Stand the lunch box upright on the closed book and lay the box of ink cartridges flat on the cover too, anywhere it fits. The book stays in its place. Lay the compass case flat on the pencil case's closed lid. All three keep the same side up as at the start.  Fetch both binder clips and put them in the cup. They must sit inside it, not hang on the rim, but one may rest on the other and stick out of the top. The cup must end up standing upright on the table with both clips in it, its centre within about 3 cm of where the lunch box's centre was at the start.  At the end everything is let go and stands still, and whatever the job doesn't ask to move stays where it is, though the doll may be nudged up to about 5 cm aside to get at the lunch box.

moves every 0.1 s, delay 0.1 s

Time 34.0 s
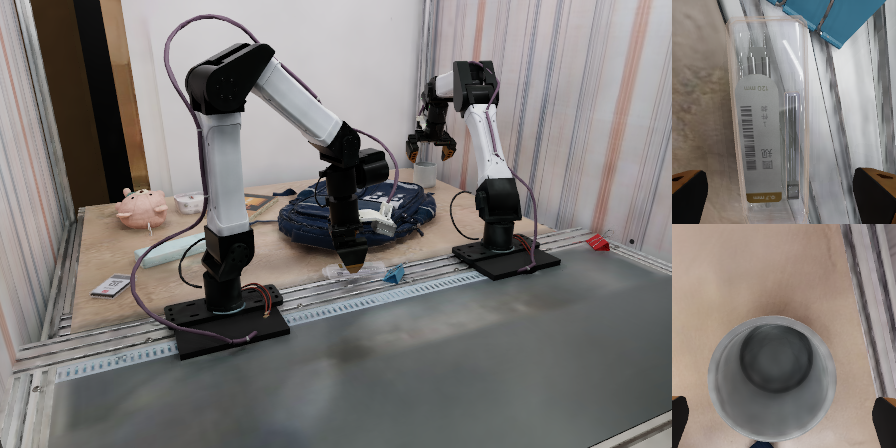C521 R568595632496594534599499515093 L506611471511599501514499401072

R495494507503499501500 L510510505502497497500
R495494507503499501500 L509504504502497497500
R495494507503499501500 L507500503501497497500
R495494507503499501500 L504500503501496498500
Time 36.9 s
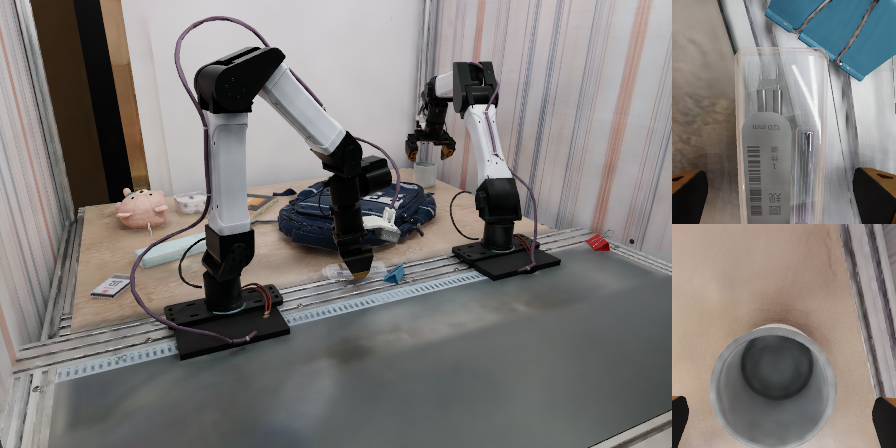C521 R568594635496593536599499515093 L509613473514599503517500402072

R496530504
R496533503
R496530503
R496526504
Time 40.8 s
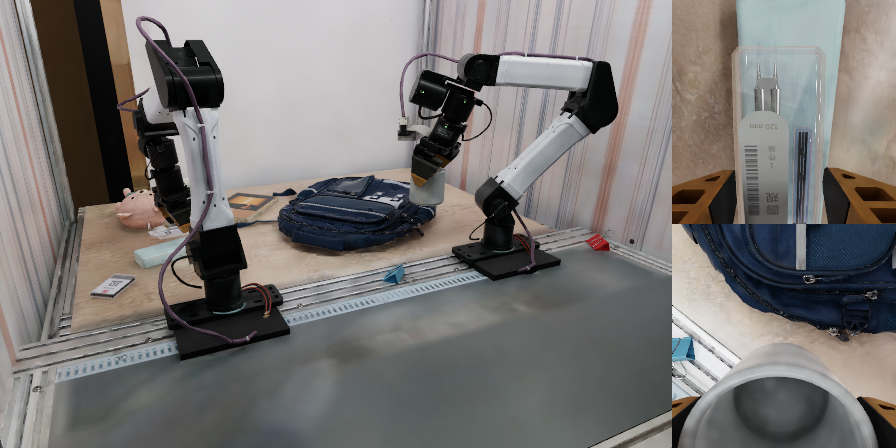C521 R545578499470594514547501588074 L411601502508599508566501425041

R498540500505516503490 L503496502502502497490
R490540510505515506490 L504496502502502497490
R484538509504510508490 L504496502502502497490
R482530508503507509490 L503496501502502497490
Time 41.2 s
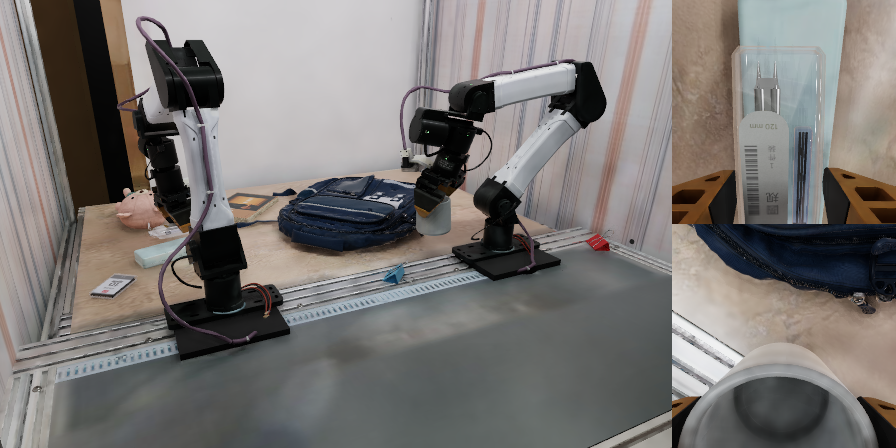C521 R546594498477595519555496583074 L411601502508599508566501425041

R481523507503505509490 L503496501502502497490
R484510507503505509490 L503496501502502497490
R487501508503505508490 L504496502502502497490
R491496509504505507490 L504496502502502497490
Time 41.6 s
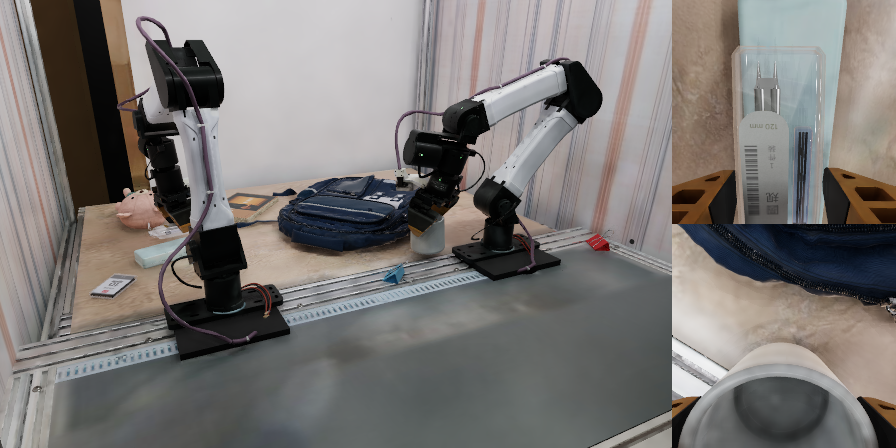C521 R543601497475595519555498583074 L411601502508599508565501424041

R495496509504505506490 L504496501502502497490
R497496510504505505490 L503497501502502497490
R498497510504504504490 L503497501502501497490
R499497510504504504490 L503497501502501497490
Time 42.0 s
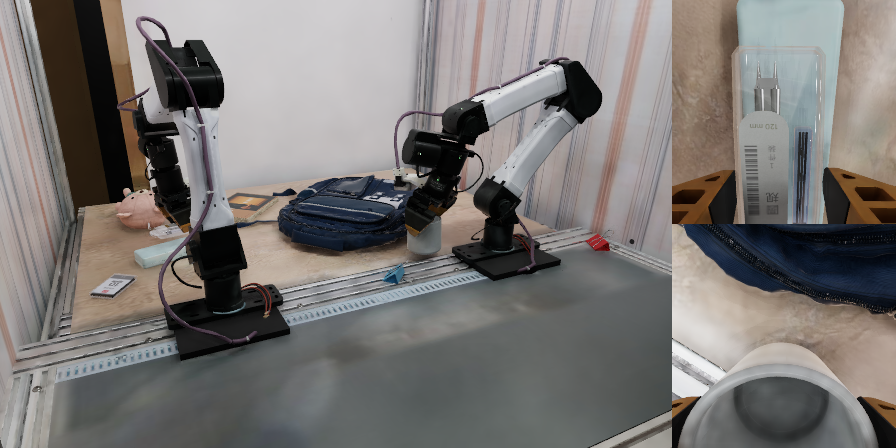C521 R542600497473595519556499583074 L411601502509599509565501424041

R499497510504504504490 L502497501
R499497510504504504490 L502497501
R499497510504504504490 L502497500
R499497510504504504490 L502497500
R499497510504504504490 L502497500
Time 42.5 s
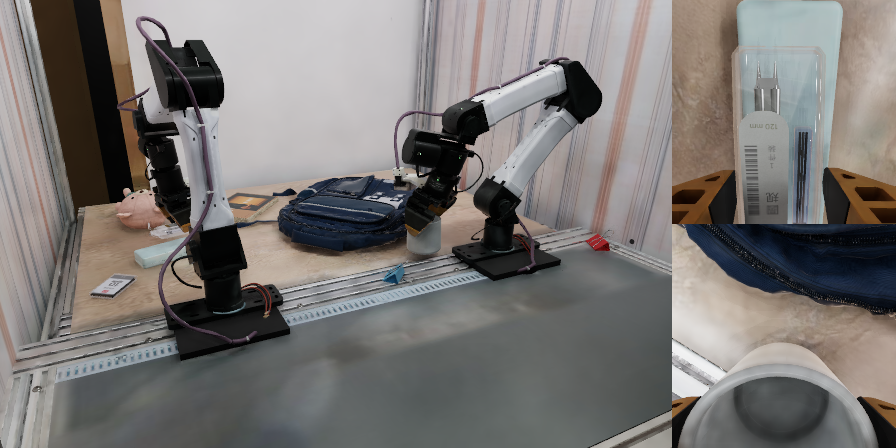C521 R542601497473594519556499583074 L412601502509599509565501424041

R499496509504504504490 L502497500
R499496507503503503490 L502497500
R499498504502502502490 L502497500
R500499502 L501497500
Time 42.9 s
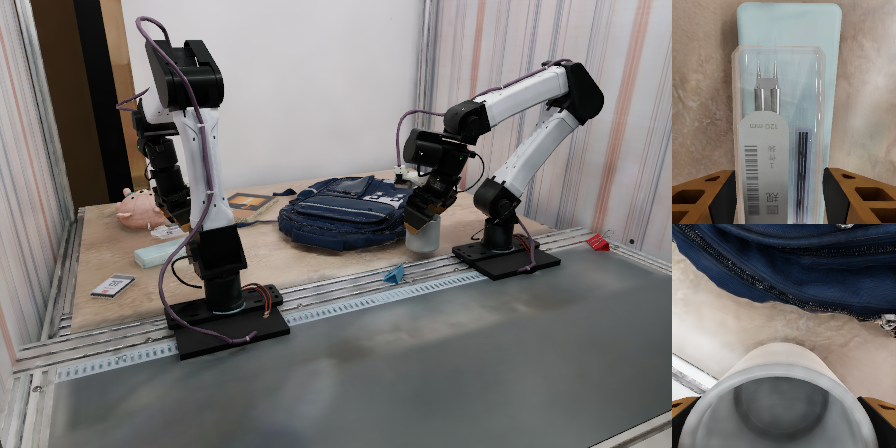C521 R542600499471593522558498582074 L412601502510599510565501424041

R500499502 L501497500
L501497499
L500497499
L500497499
